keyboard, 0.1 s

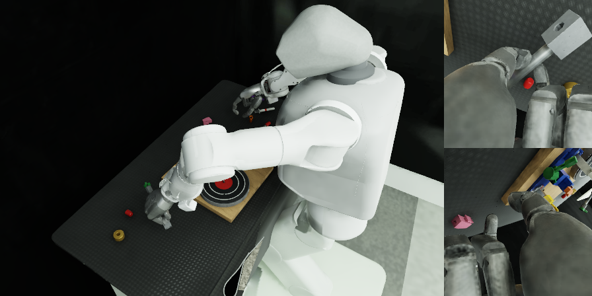R 101 993 1197, -33 83 -46, 74 -7 -67, 26, tips -42 -79 196, -39 -112 195, -21 -77 97, -3 -80 91, 17 -87 79. L -201 998 660, 7 98 16, -86 14 -49, 10, tips -40 91 190, -39 107 190, -20 80 101, 0 82 92, 19 85 84. Camera 1086, 1 71 70, 100 -1 0

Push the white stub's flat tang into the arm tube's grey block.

R> d19 f6 w22 i4 e2 l4 x1 L> d8 r9 w25 i5 q6 l1 x10
